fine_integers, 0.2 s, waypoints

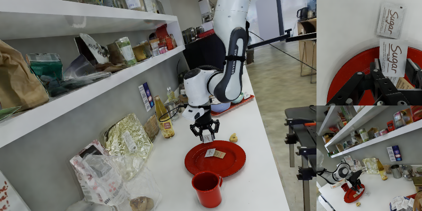R 544 -16 59, 7 -16 -98, -97 -25 -3, 40. Camera 332 716 525, 47 -83 -29, -87 -38 -31
54413,-1557,5923,24106,-18689,2361,3983

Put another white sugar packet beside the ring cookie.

52207,-5249,6979,23778,-19371,1361,2062
